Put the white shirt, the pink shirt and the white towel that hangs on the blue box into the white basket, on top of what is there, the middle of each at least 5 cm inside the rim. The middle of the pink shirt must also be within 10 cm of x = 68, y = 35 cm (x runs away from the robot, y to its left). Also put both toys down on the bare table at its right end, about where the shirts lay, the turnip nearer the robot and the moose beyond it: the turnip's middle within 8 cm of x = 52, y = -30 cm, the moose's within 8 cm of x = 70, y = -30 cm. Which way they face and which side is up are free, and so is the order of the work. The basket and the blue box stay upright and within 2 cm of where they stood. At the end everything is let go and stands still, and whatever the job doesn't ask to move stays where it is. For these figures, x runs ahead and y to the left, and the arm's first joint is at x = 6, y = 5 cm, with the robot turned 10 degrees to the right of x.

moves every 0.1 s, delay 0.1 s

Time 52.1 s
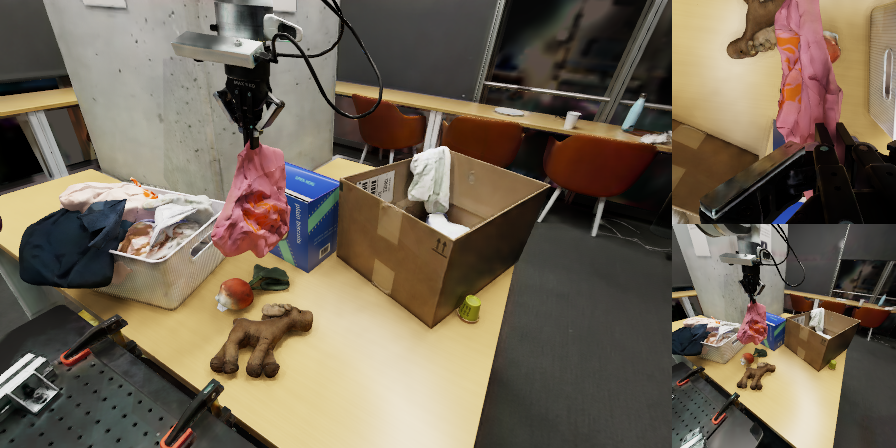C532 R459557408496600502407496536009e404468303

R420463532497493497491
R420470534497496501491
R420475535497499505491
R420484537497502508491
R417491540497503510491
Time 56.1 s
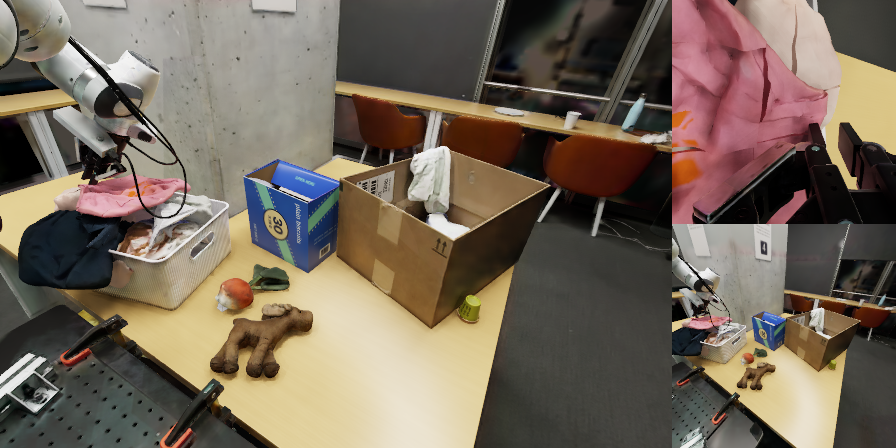C532 R345602450442582495421446531023e394503342

R500501498499499500516
R502500497499500500507
R503501496
R503500496
R503500496
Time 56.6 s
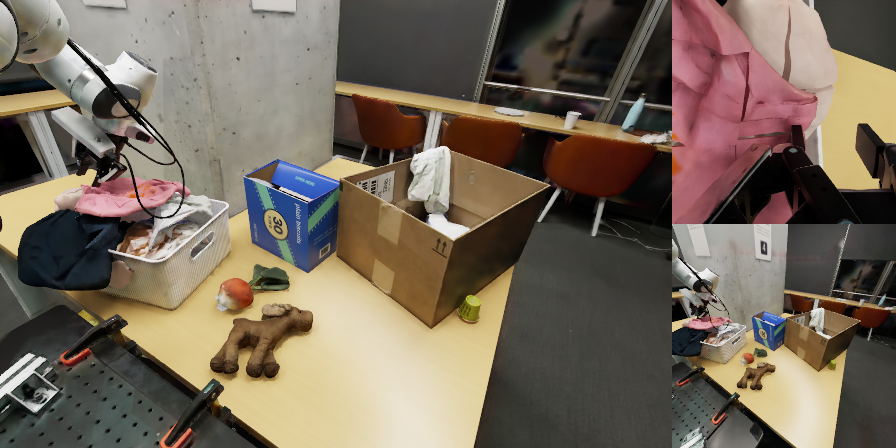C532 R344602451442582496421446530044e393504342

R503500496
R502499496
R501499496
R500499496
R500499496
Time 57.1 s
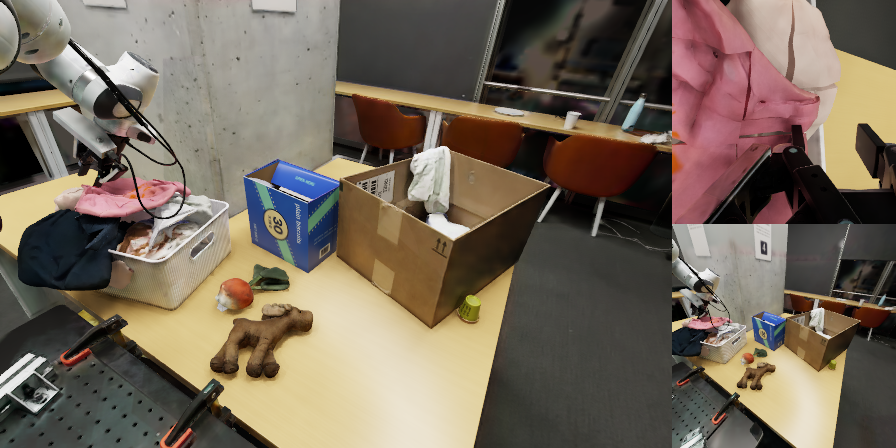C532 R345603451442582496422446530044e394504342

R500499496
R500499496
R500499496
R500499497
R500499497
R500499497
R499499497
R499499498
R500499498
hold
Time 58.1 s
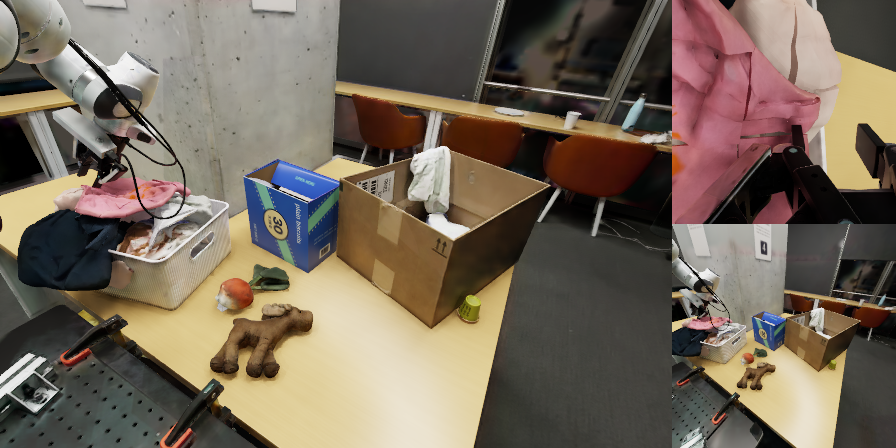C532 R345603451442582495421446530044e394504342

hold
hold
R507486501
R515473501
R531453503
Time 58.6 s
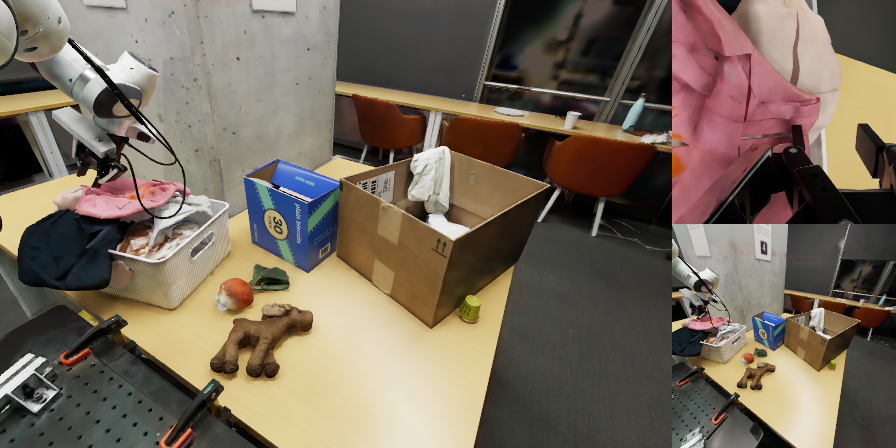C532 R345602449442581494421447531044e394502342

R544435507
R564434511508494497500
R578441513514487495500
R589461514519480493500
R593479514522477492500
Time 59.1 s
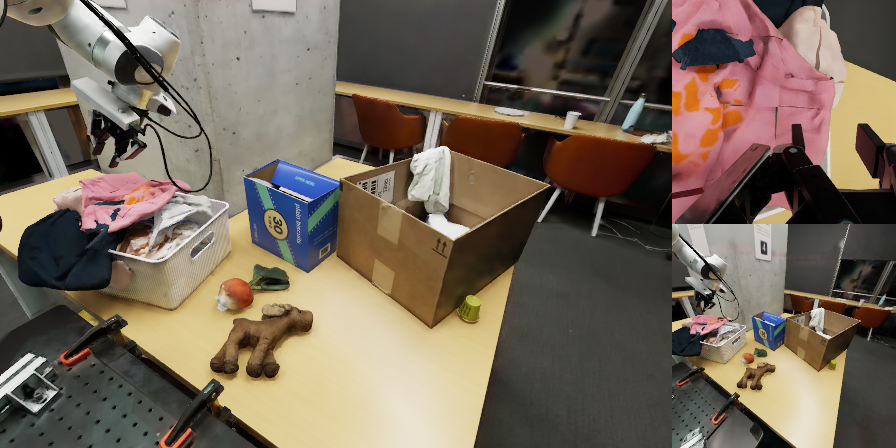C532 R365585447445583492418448522044e400496337

R594490515523475492500
R594494515524473491500
R594493516524472491500
R595491517524472491500
R595490518524473491500
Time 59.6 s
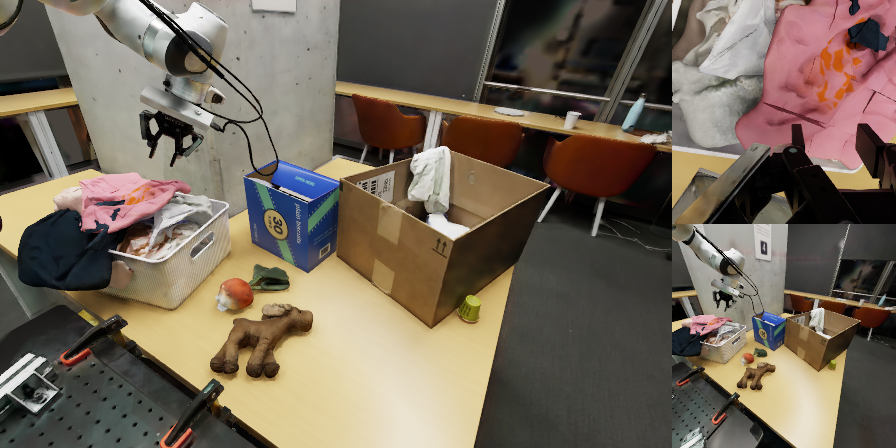C532 R401584446455589497412455482044e410495333

R596491519524473491500
R597493520525472491500
R598494522525472490500
R599495524525473490500
R599495526526473490500
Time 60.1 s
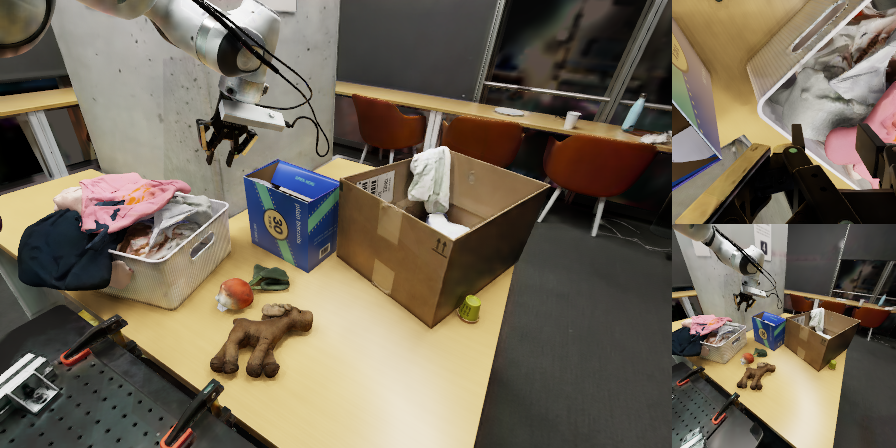C532 R436583444463593505423473443044e420497329

R586510531525476491500
R574524535523478492500
R543539539518486494500
R519547542514492496500
R504543541511497496500
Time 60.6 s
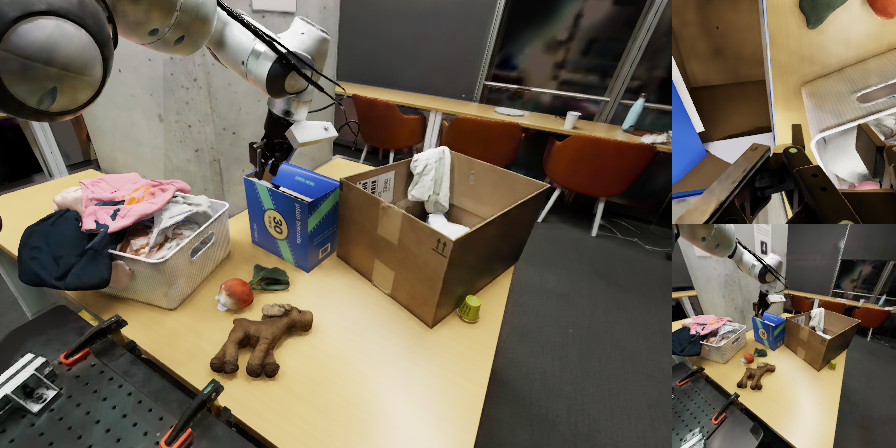C532 R461592445467593514441491420044e428507330

R500535539509499496500
R501527536508500496500
R502523534508501496500
R508516531508502496500
R513508529508502496500
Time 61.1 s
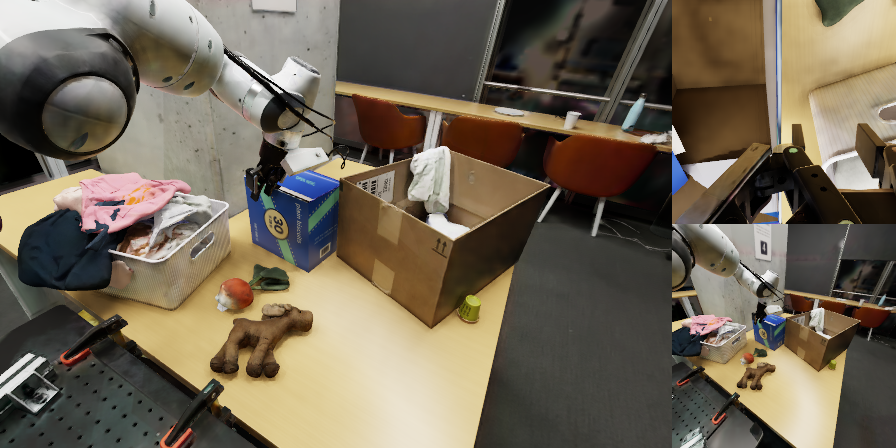C532 R455608449466593514443492418044e428516334

R516498526508502496500
R517495525508502496500
R516495525507502496500
R516495525507502496500
R515494523507502497500
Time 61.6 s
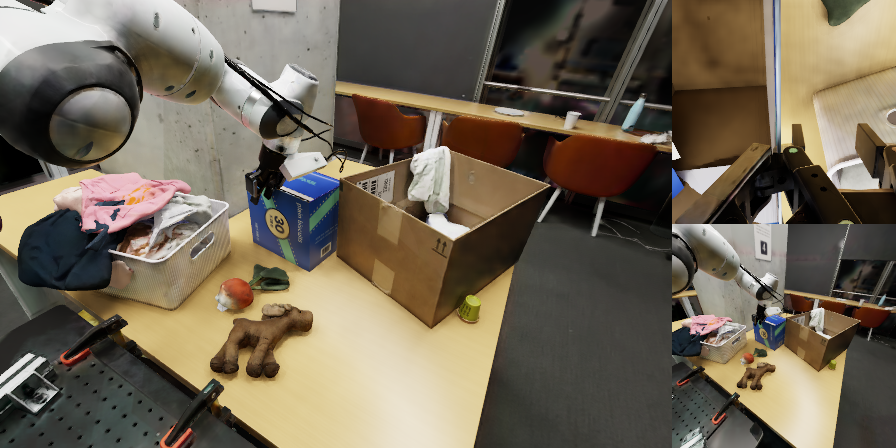C532 R455610451467593515443493418044e428518335

R513494519506502498500
R512494516505502498500
R512494515505501498500
R511494514505501498500
R510493512504501498500
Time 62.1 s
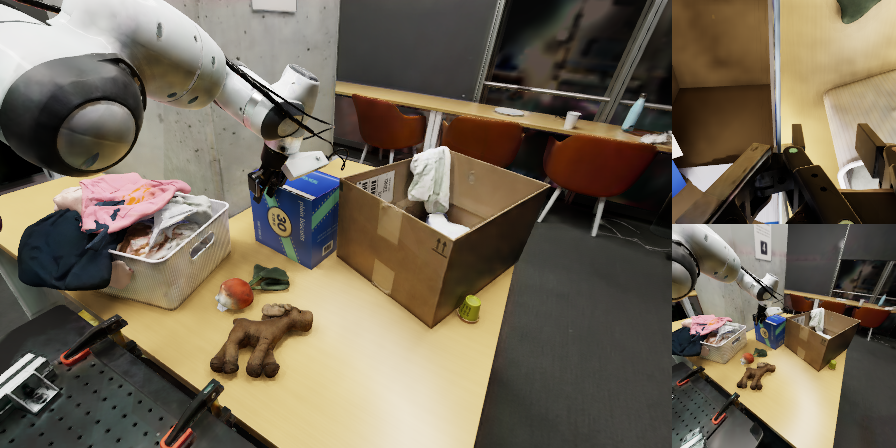C532 R457611454468593518443496418044e428521336

R507493508503501499500
R504493505
R501494502
R500495500
R499497499
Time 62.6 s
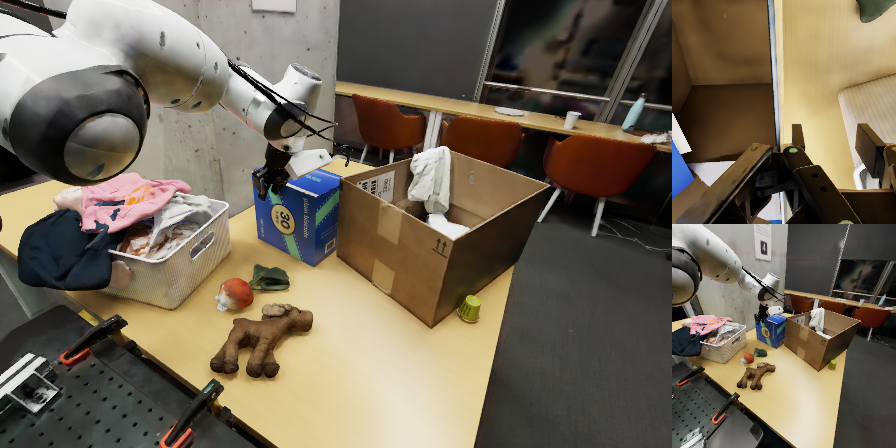C532 R459610457469593522442500419044e428523336

R498498498
R498498498
R498498498
R499498498
R499498498
R499499498
R499499498
R499499498
R499499498
R502488494
R505477491
R508471489
R510469486
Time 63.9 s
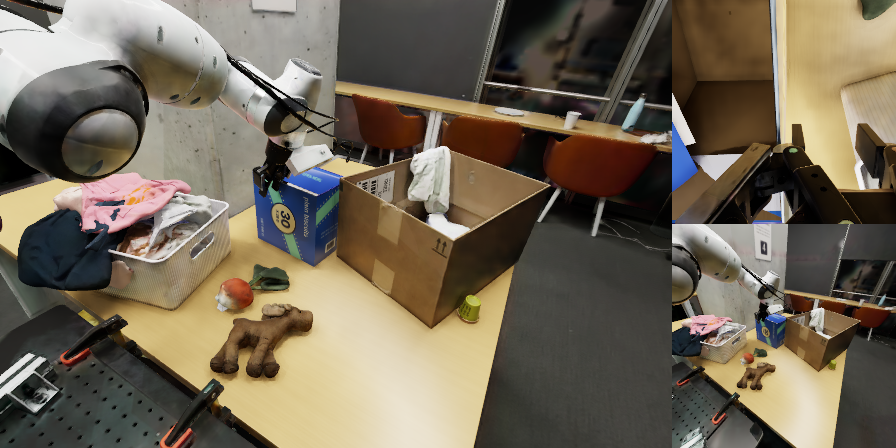C532 R460606457470593523442501419044e428521336

R512475486
R513483487
R508493489498499502540
R503499493498499502540
R500502495498499502540
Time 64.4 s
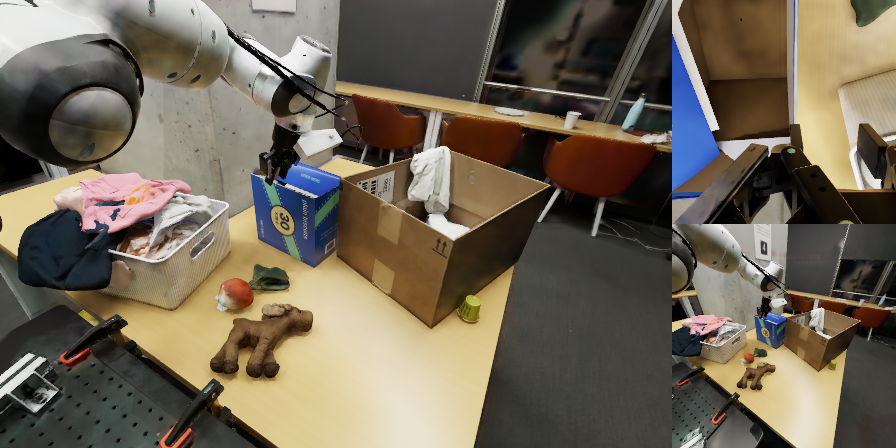C532 R465597454471593523441501419051e429517334

R498503497498499502534
R499503497499499501525
R499503498499500501516
R500503499499500501507
R500503499
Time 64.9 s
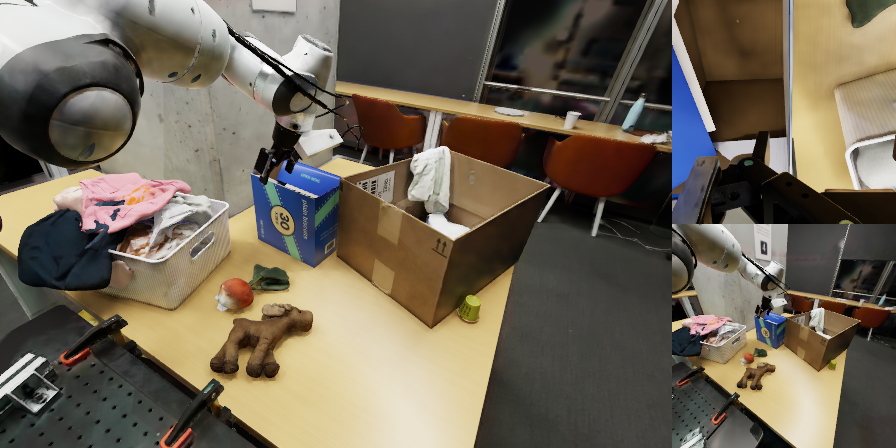C532 R465597454470593521442500419089e430517334

R501503500
R501502501
R501501502
R500500501
hold
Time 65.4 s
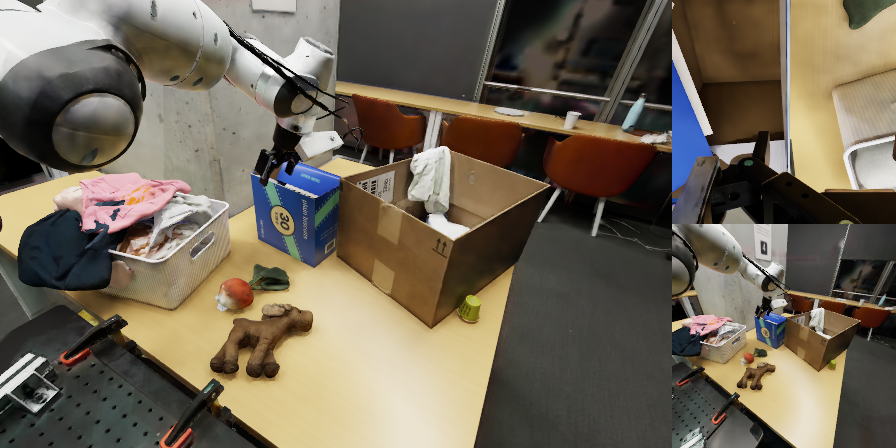C532 R465598453469593521442499419089e430518334

hold
hold
hold
hold
hold
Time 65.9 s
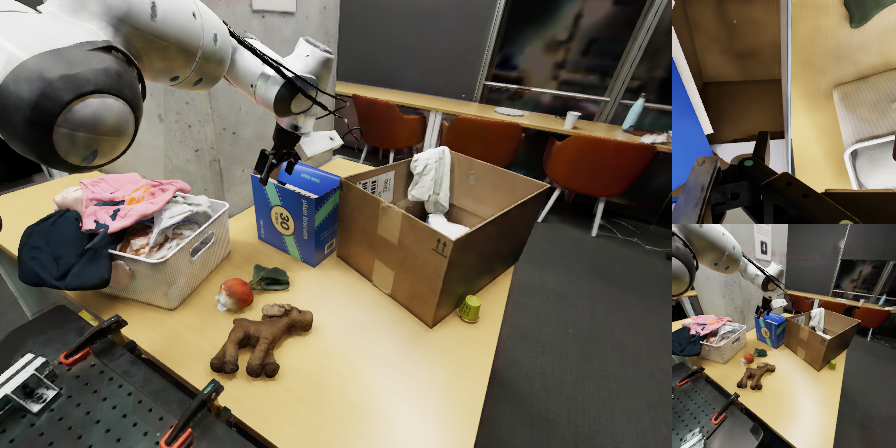C532 R465598453469593521442499418089e430519334

hold
R498509502
R495517504
R493525507
R492529509
R493530512
R494530513
R498521511503501499500
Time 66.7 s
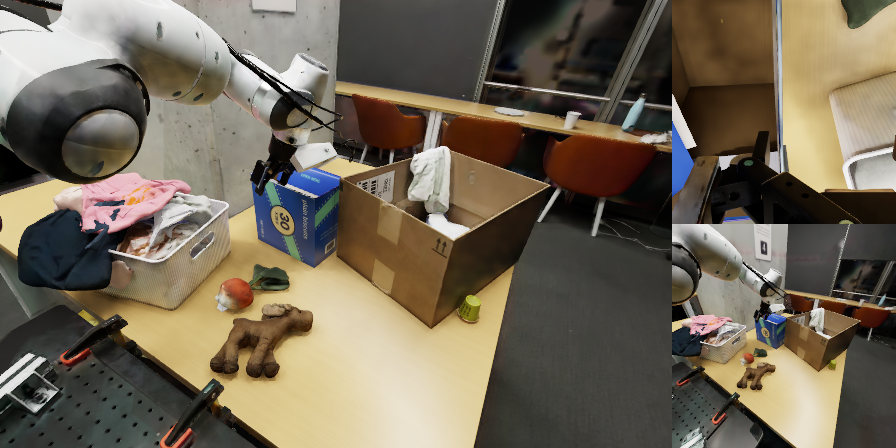C532 R461606454468593519443497418089e429522336

R501512509503501499500
R504504507502501499460
R505500506502501499460
R504499506502501499460
R502500504502501499460
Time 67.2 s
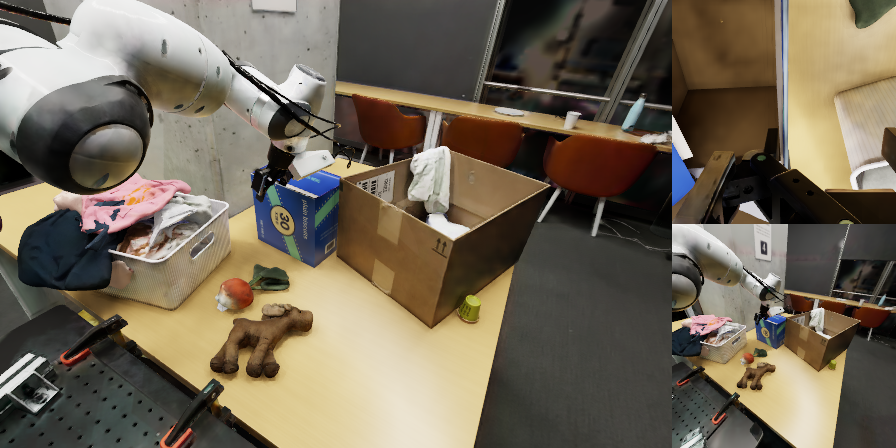C532 R461610456468593520442498418073e429525337

R501502503501501499460
R499503501500500500460
R498503500500500500460
R498503499500500500461
R499502499500500500471
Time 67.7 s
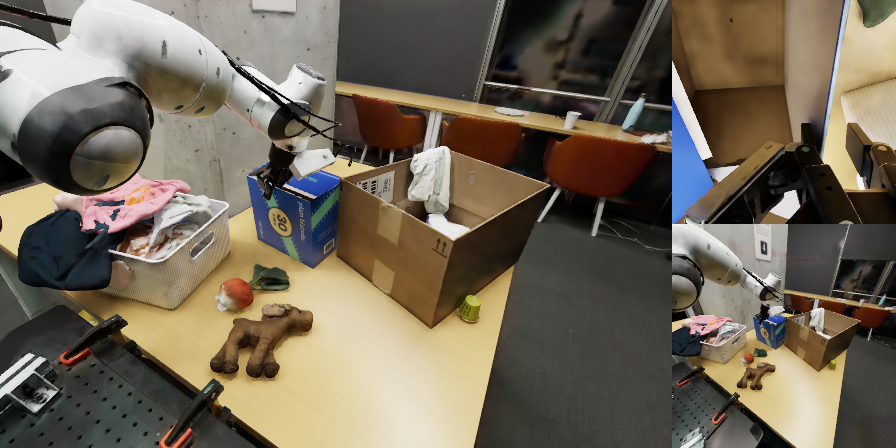C532 R461610457469593522442500419025e428526337

R499501499500500500480
R499501498500500500490
R497502496498499501494
R497502495498499501495
R497502495498499501495
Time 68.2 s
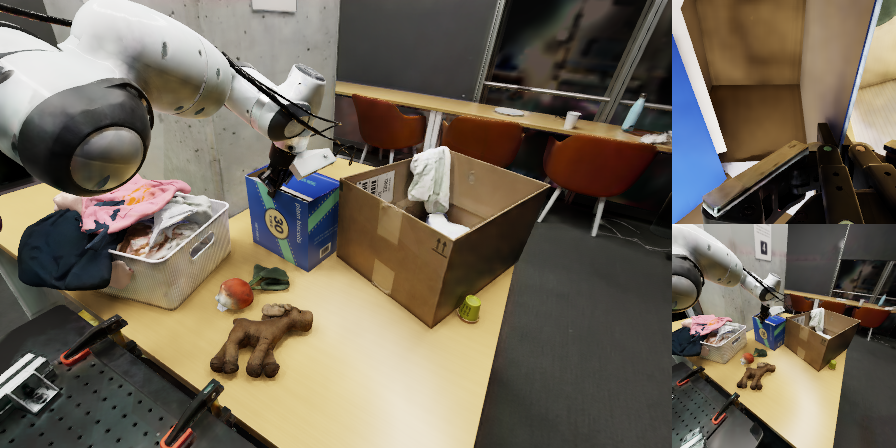C532 R462610458470593523441501419005e428526337

R497502495
R497502495
R497502495
R498502496
R498502496
R498502496
R498502496
R498502496
R498502496
R498502496
R498502496
R498502496
R498502496
R498502496
R498502496
R498502496
R498502496
R498501492499497500495
R498501488499495500495
R499501484499493500495
R499501480499492500495
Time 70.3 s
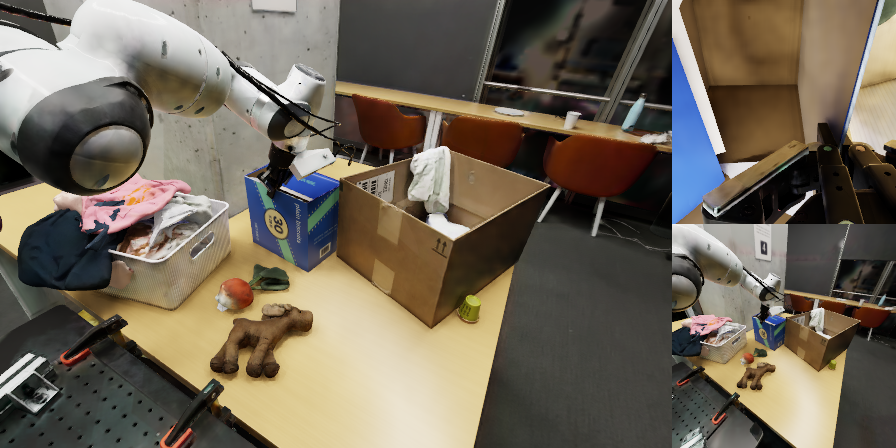C532 R461610457470593522443501418005e429525337

R500501478499491501495
R501500476499491501495
R502500480499493500495
R503500484499496500495
R504500487499497500495
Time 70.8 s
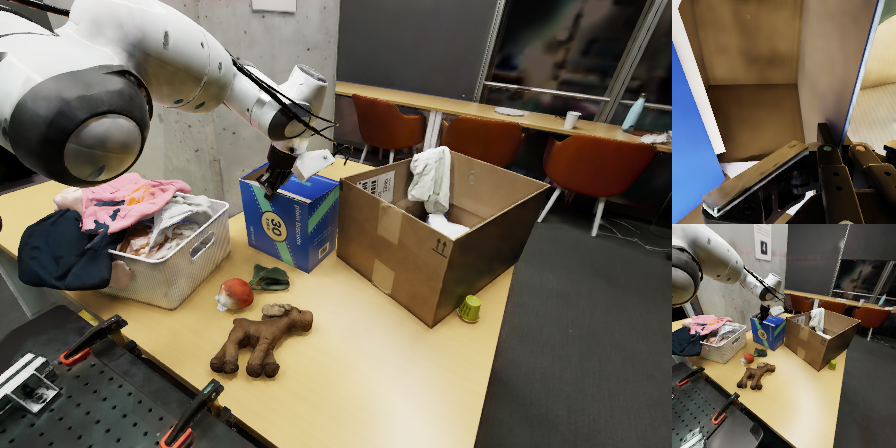C532 R460610453467592519450500414006e430522335

R504500489
R505500490
R505500491
R505500492
R505500493
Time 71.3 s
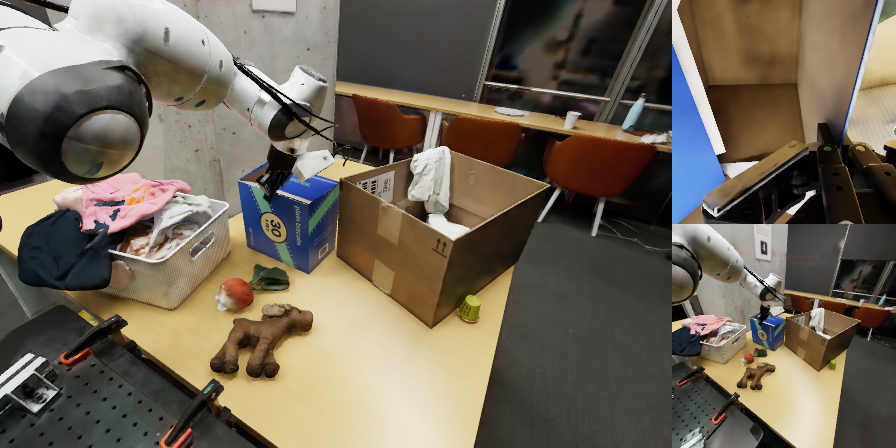C532 R460610452466592519451500413005e430521334

R505500493
R505500493
R505500494
R505500495
R504500496
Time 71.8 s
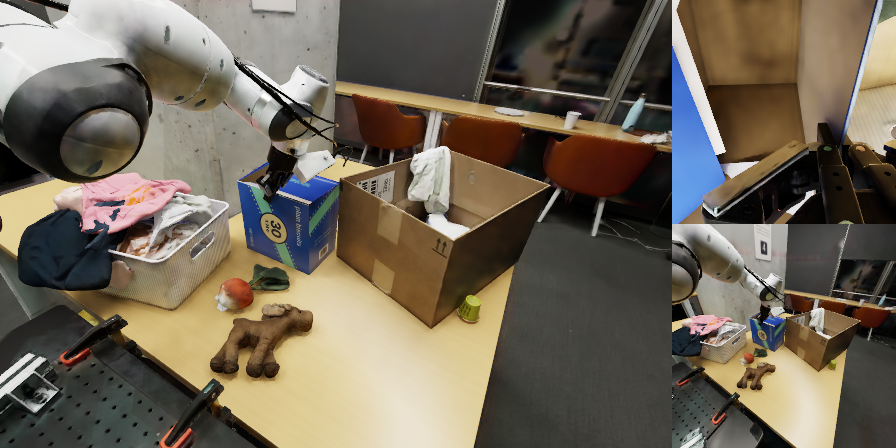C532 R460610451466592518451499413005e431520334

R504500498
R503500499
R503500499
R503500500
R503500500
R502500500
R502500500
R502500500
R502500500
R502500500
R502500500
R502500500
hold
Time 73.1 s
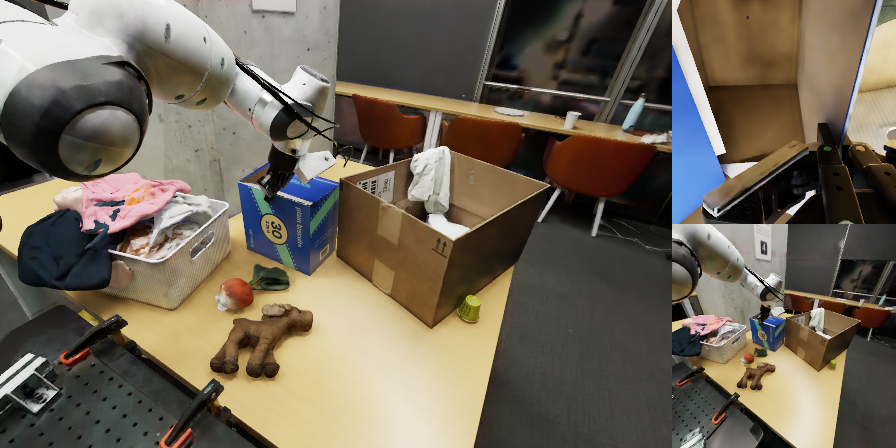C532 R461610450466592518452499412005e431520333

hold
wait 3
R501500501500501499540
R501500501500501499540
R500500502500501500540
R496495507501501501540
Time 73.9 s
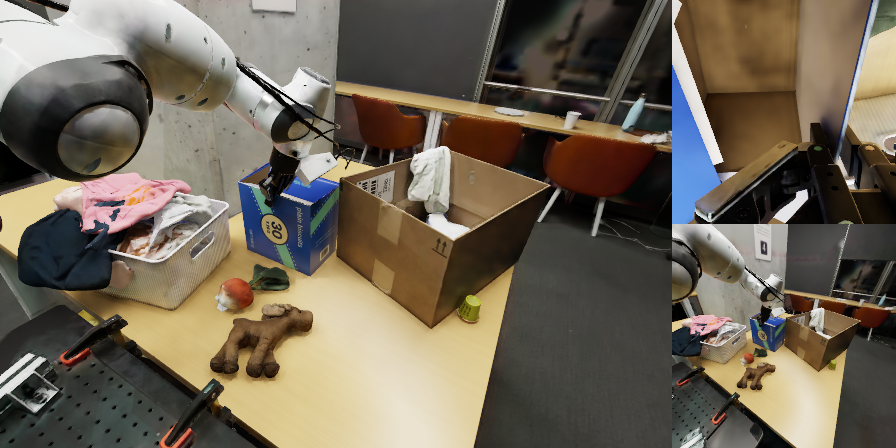C532 R462612448467593516452498412021e431520333

R495493509502501501540
R495493509502501501536
R495494509502501501527
R496496507501501501518
R498498505501501501509
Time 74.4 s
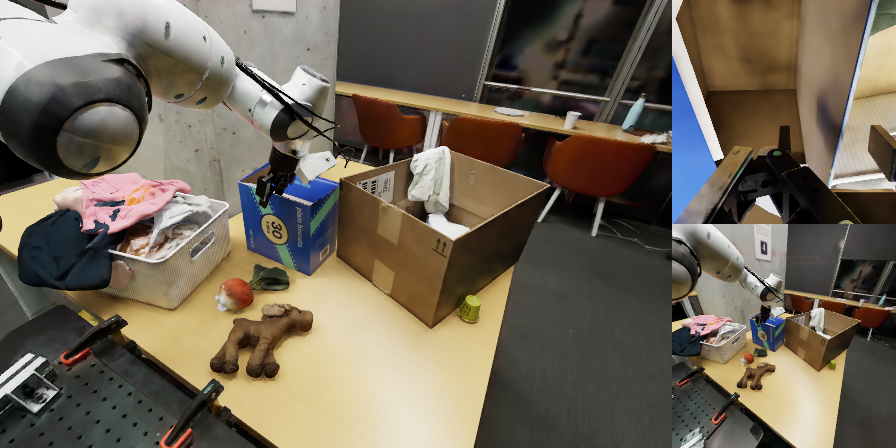C532 R462611449467593517452499412065e431519333

R500499503
R500500502
hold
hold
hold
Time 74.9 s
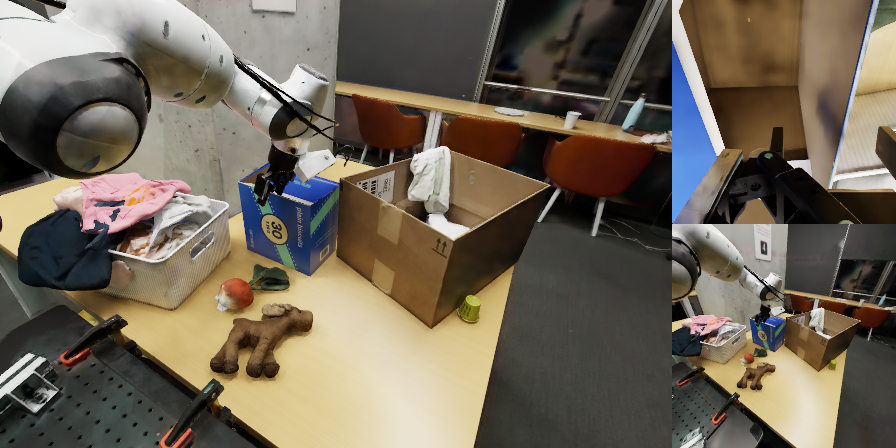C532 R461610450467593517452499412070e431519333

hold
hold
R501502501
R501502501
hold
hold
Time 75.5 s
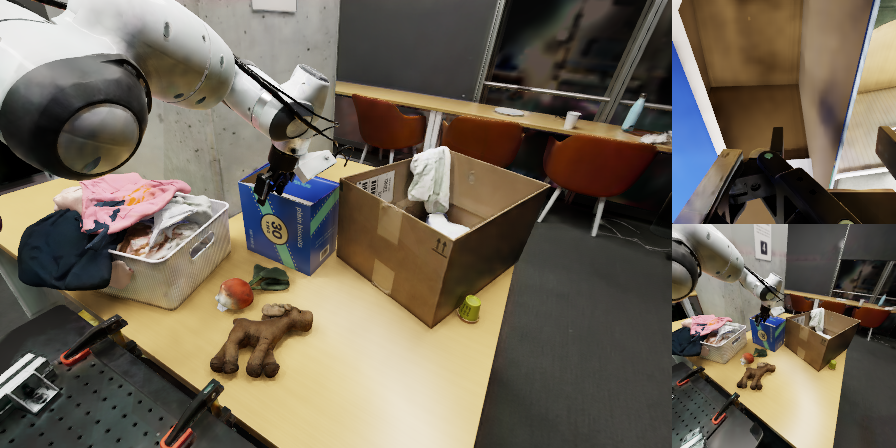C532 R461610450467593518451499413070e431520334

hold
hold
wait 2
R504486497
R509472494
R516451483
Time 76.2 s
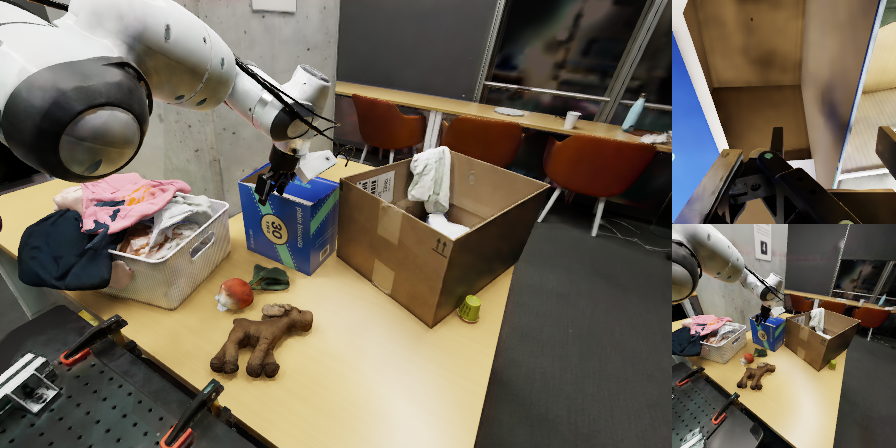C532 R462609451467593519451500413070e431519333

R521434471
R515448448499493498510
R507467449498492498510
R496491429498485495509
R487514416498482493500
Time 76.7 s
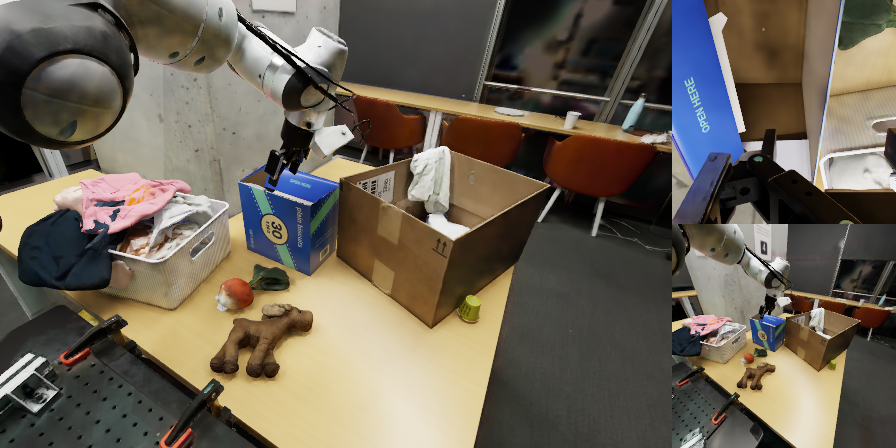C532 R471593443469593520453503412080e433509327

R483528404499479491500
R480535394499479489500
R479536388499478488500
R478535385500478487500
R478533385500478487500
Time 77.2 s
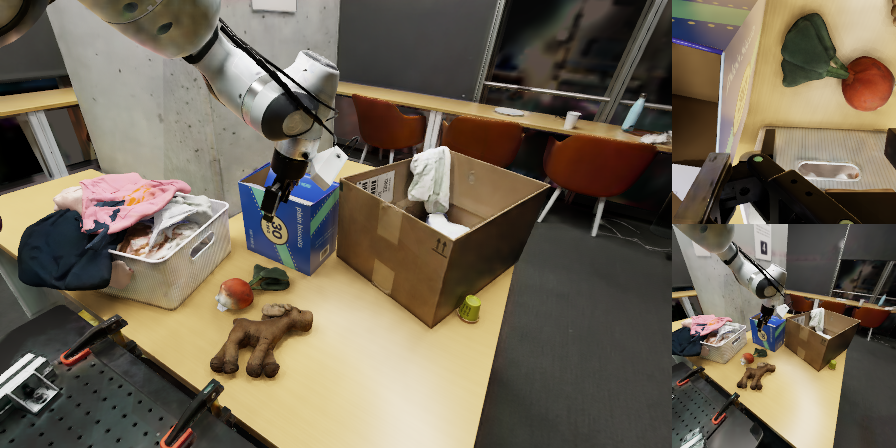C532 R469604418473595516474509404081e433491313

R479531387500478486500
R480530390499478486500
R481525402499480487500
R482521414499482489500
R484510439499486492500
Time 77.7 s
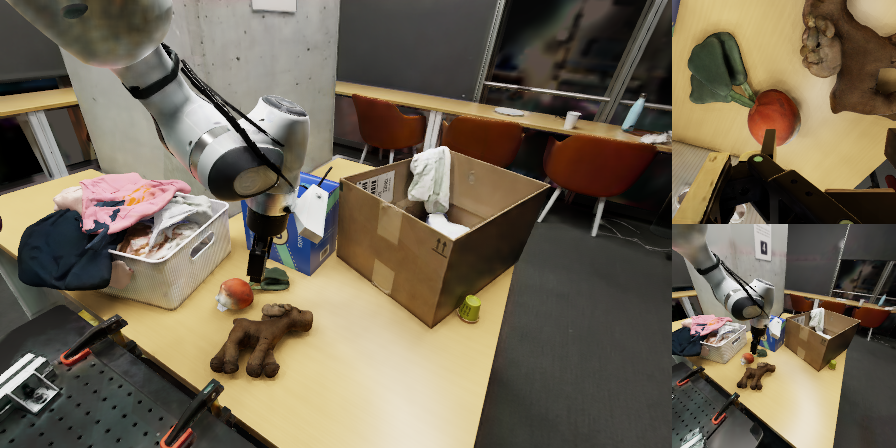C532 R466618385482597513497513401081e429479301

R487502460499490494500
R490496475498493495500
R492494483498495496500
R493494485498495497500
R493496485498496497500
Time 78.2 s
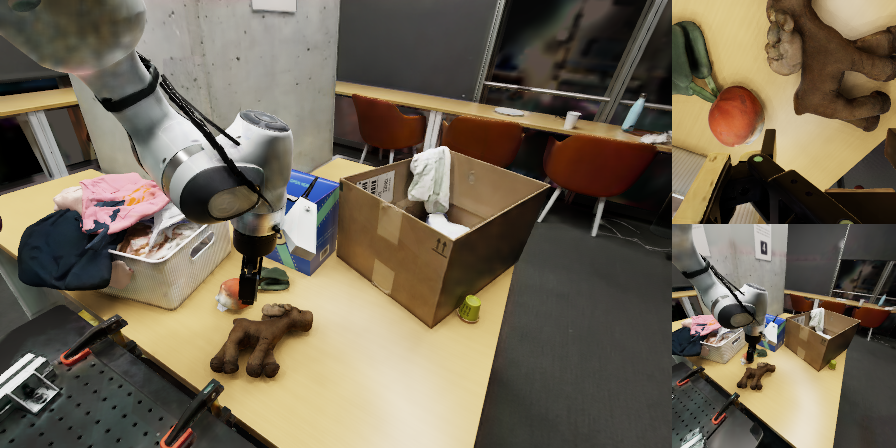C532 R464621376485598512505513401081e426476297

R494497486499497498500
R496498489
R498499493
R500500497
hold
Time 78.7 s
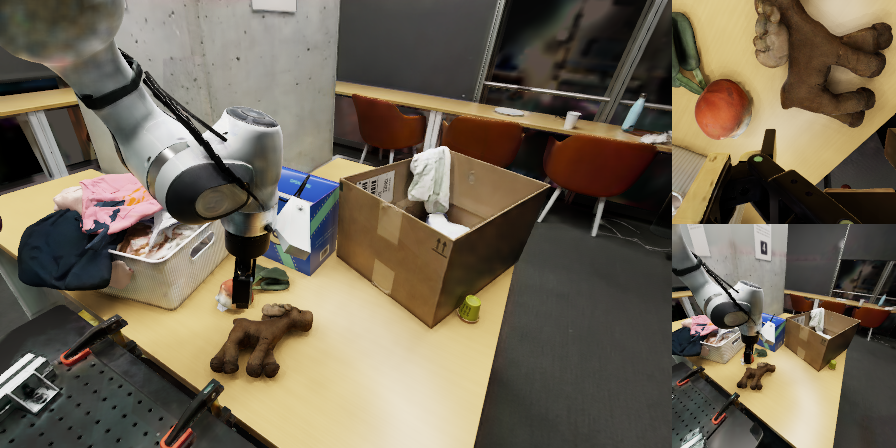C532 R462619372487599511508512401081e424474295

R501501503
R501501503
R501501503
R501501503
R501501503
R501501503
R501501503
R501501503
R503516505
R504531508500499500500
R503554510
R501571512
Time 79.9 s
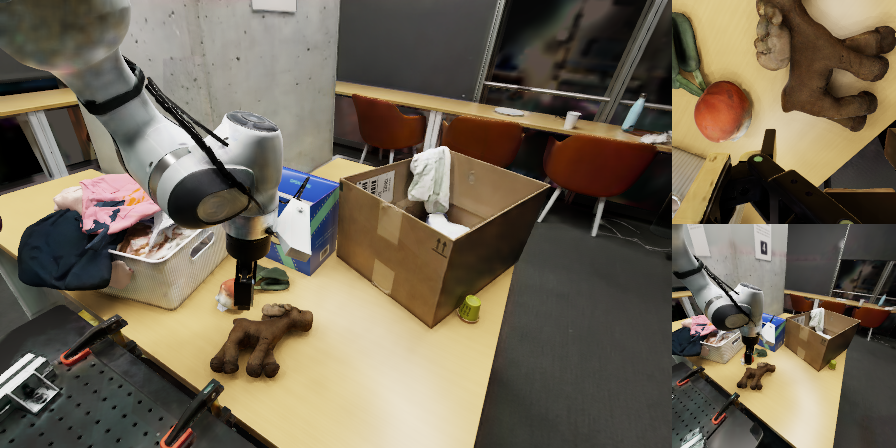C532 R462622373487599511509513401081e426476297

R497574512
R496570512
R496560511
R498551510
R500542509
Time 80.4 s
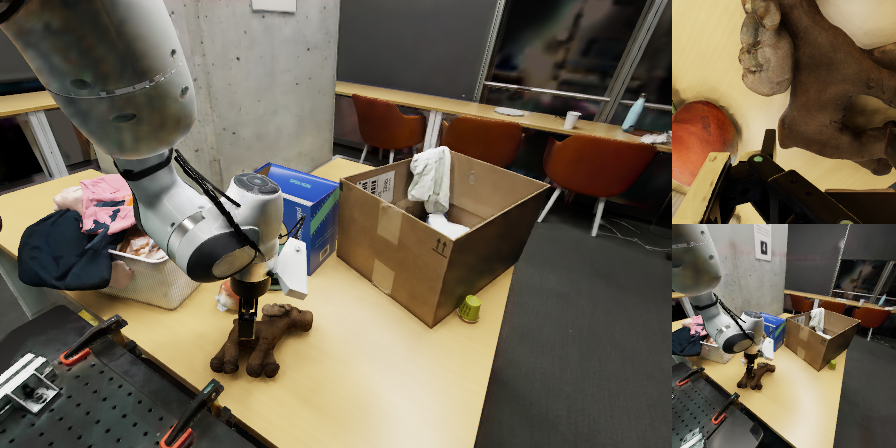C532 R460646375486598512511513401081e438491306

R500536507
R502525505
R503515503
R504507502
R504503501
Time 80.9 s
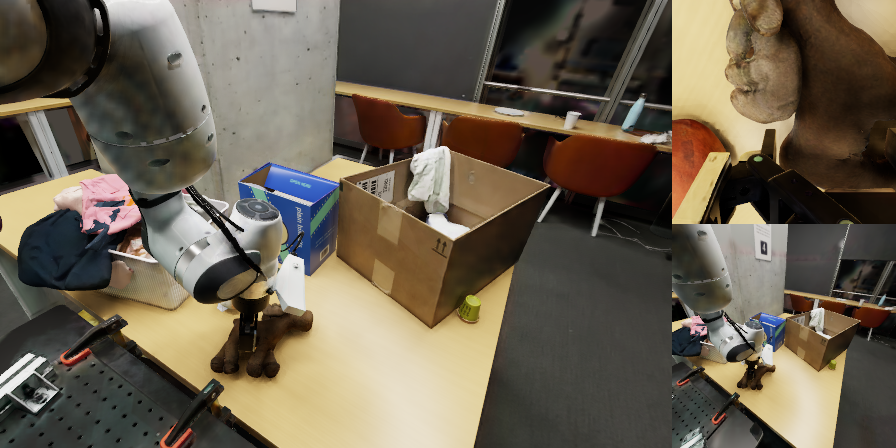C532 R459656377485598512510514401081e441499311

R503502500
R502502500
hold
hold
hold
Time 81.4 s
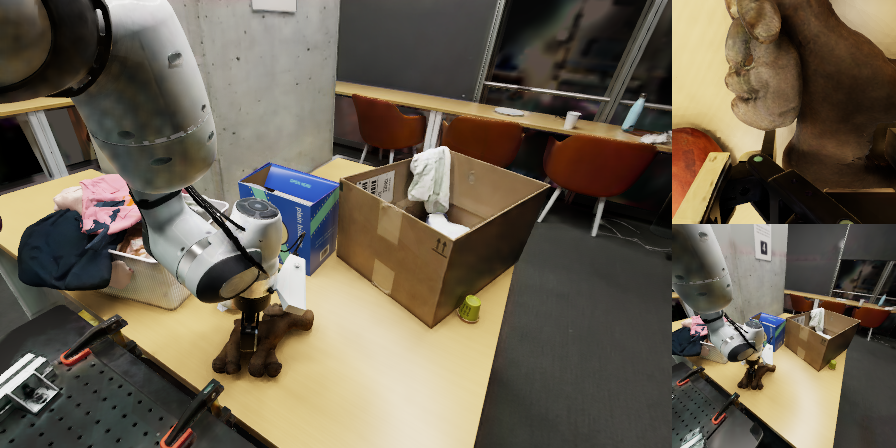C532 R460657378487599511509512401081e441499312

hold
hold
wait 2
R499500500500500501460
R499500500500500501460
R499500500500500500460
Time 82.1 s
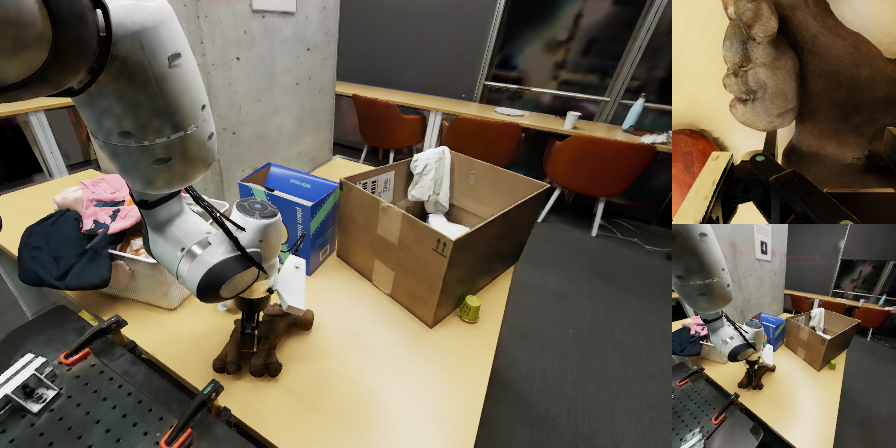C532 R460657377487599511509512401074e440499312

R499500500500500500460
R498501499500499501460
R497501498500499501460
R497501498500499501460
R497501497499499501460
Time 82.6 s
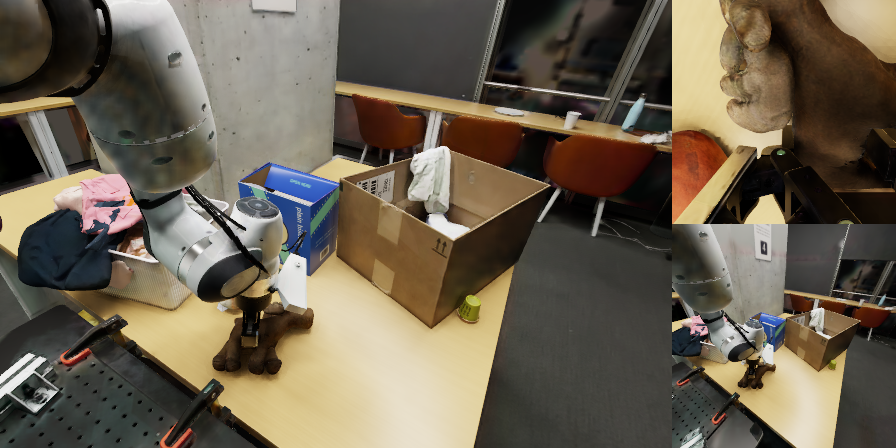C532 R461657378487599511509512401057e440499312

R498501497499500501460
R498501497
R498501497
R498501497
R498501497
R498486497
R499470497
R505444497
R513420499
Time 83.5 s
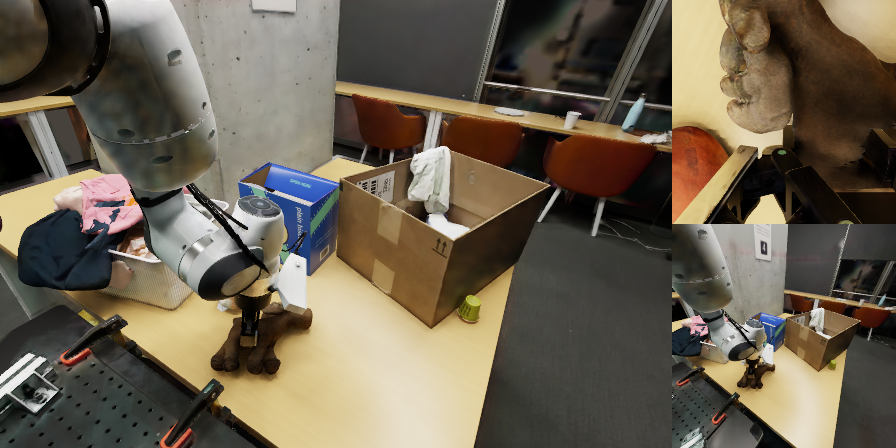C532 R460655378485598510509512401056e440498310

R539417505501510498490
R560424509501520497490
R577448515501528498490
R586469523501532499490
R592484530501533500490
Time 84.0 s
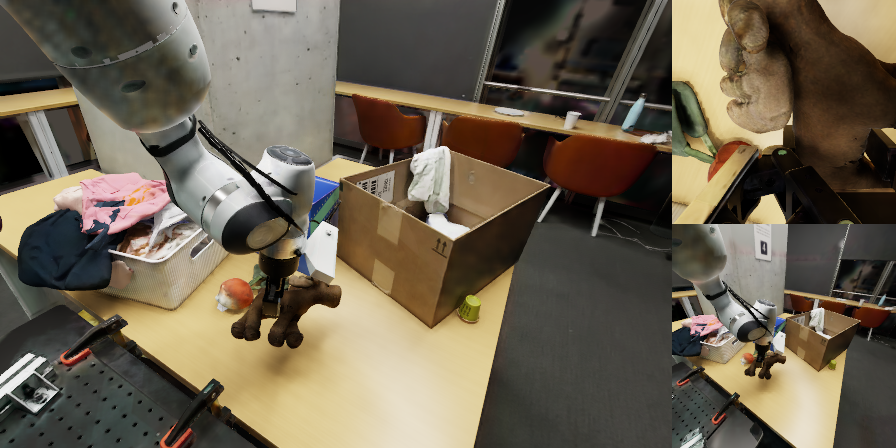C532 R478633378489599512491511401056e438489303

R595493535502533500490
R595505540502534500490
R593515542502536500490
R571537539502526500490
R550555534503516500490
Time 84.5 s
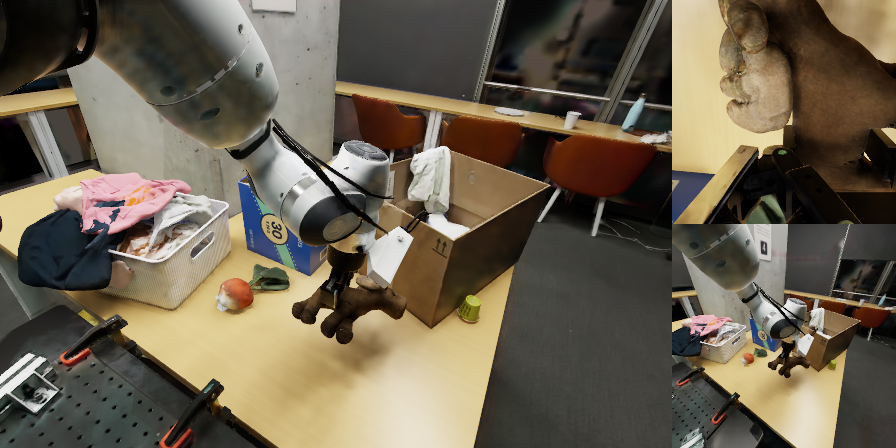C532 R510633383494599514452510413056e445501306

R529558529503508499490
R518552524503505499490
R515537523503503498490
R516523522503503496490
R516508521504502496490
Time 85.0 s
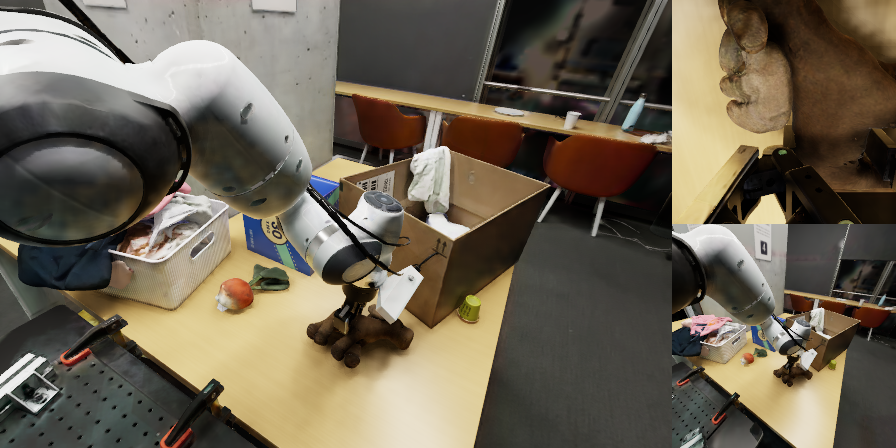C532 R516655386492599513445507417055e451521312

R514501519503502496490
R511500516503502496525
R509500514503502497525
R509500514502502497526
R509499514502502497519
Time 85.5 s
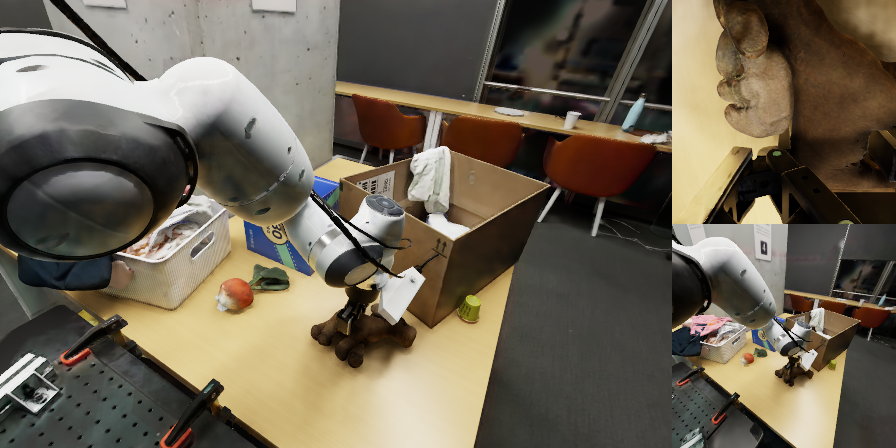C532 R518657388493599514444508417066e451524313

R509496513503502497510
R506494510502501497500
R504494505
R502496501
R500497499
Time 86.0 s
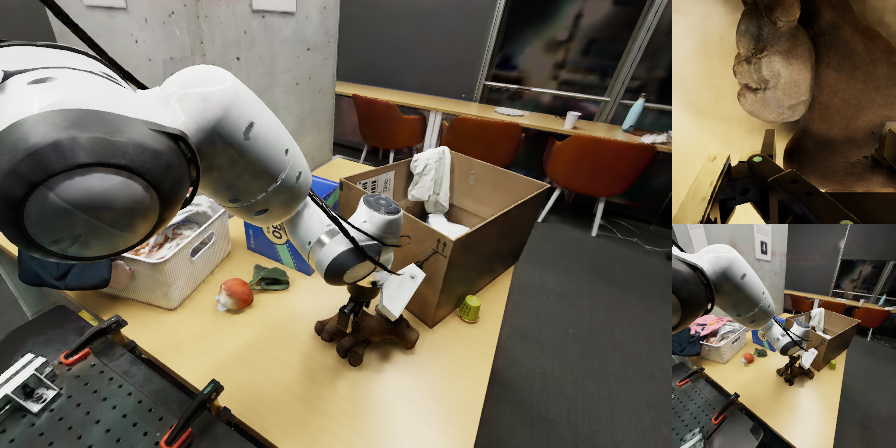C532 R520657392497599516444512418081e451526315

R499498498
R498499497
R498499498
R498499498
R498499498
R498499498
R498499498
R498499498
R498499498
R498499498
R498499498
R499498498
hold
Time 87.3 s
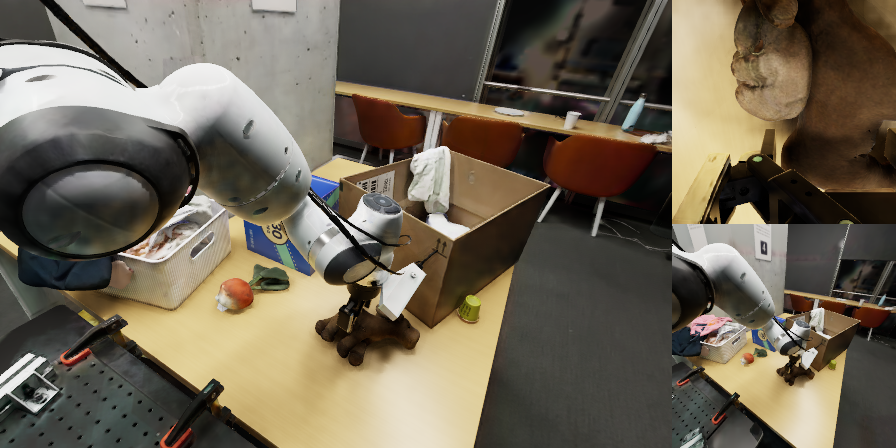C532 R520657391497599516444512418081e450526315

hold
hold
hold
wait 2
R501487499
R501473497
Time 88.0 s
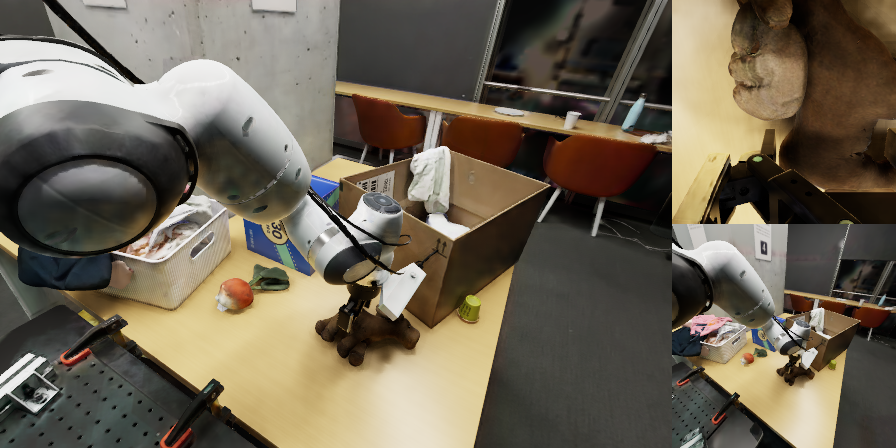C532 R520656391497599516444512418081e450524314

R501450492
R500431488
R486423488499496501509
R470421489498492502509
R445440495496481501507
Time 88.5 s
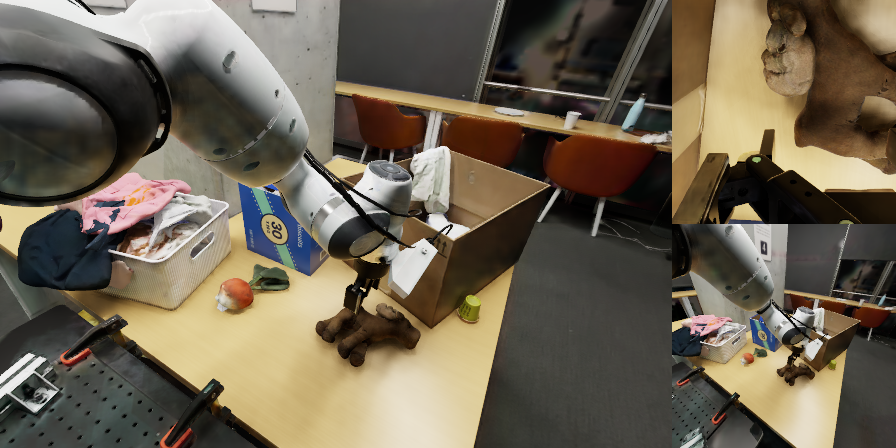C532 R523637390500598518444514418086e448512311

R427459501494471500500
R413478505493464498500
R409489507492461497500
R409492509493459496500
R413491511494459495500
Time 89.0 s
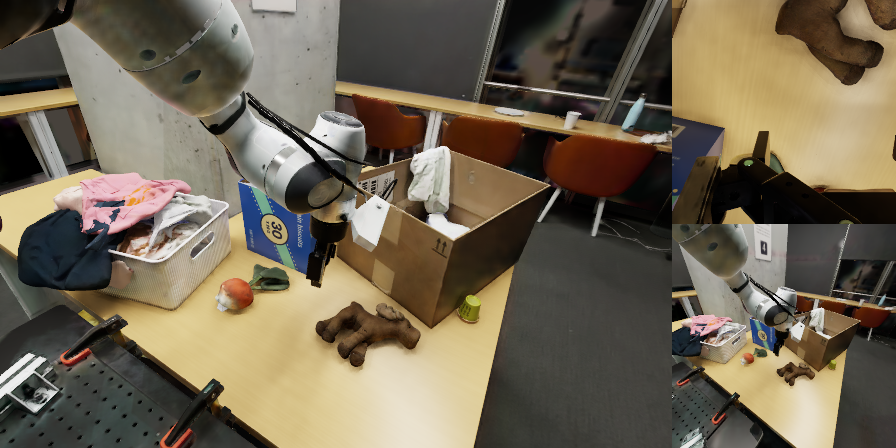C532 R496624394495599512475510404089e438494309

R416490512495459494500
R419489513496459493500
R421489514496460493500
R424489514496461494500
R435489513497466494500
